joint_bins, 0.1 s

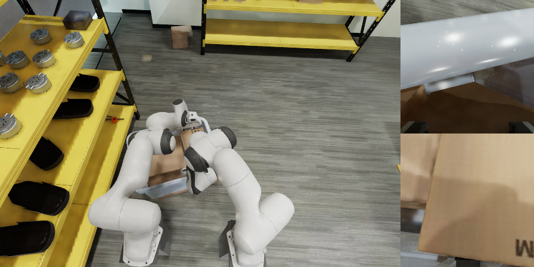R joints 42 59 -6 -129 -1 201 60, 400 21 269, 24 9 -97, 43 -90 2, 0. L joints -3 82 -12 -58 -3 136 34, 703 87 273, -7 -23 -97, 14 -97 22, 68. Camera -164 -13 1559, 55 1 -84, 5 -100 2

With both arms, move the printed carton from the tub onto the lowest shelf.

132 115 125 115 129 130 126 1 131 114 124 115 127 124 131 212
